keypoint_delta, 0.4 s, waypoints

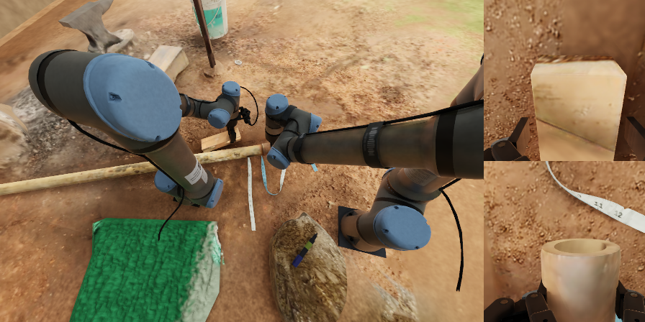R 71 717 403, 1 100 -1, 15 -1 -99, 55. L -159 734 510, -20 98 -6, 28 -1 -96, 87. Camera 767, -11 90 43, 99 12 0

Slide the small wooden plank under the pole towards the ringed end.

R500499500506499461494500539 L505473502502500496499500505
